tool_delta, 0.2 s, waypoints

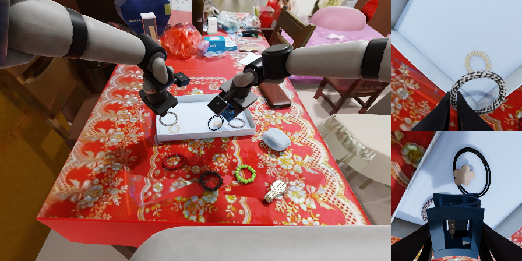R 117 418 500, -9 97 23, -65 -23 73, 44. L -110 411 478, -1 95 31, 70 23 -68, 7. Base. Camera 493, 0 72 70, 100 1 0

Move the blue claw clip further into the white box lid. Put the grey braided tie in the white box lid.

R490508502497498510489 L524478507504503500497 B500500500
